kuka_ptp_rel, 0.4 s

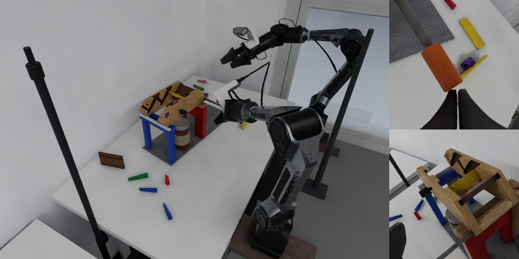R joints 3 74 -60 74 49 -69, 336 -117 319, 57 74 -34, 69 -67 -28, 88. L joints -36 85 -51 -71 29 50, 265 -15 176, 29 -75 -60, -62 -62 48, 0. Camera -27 787 775, 38 -68 -63, -87 -49 0

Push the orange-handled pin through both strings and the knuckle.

R: GRIP(88.0)
L: PTP_REL {A1 0.14, A2 0.38, A3 -0.23, A4 -0.17, A5 -0.03, A6 0.30}
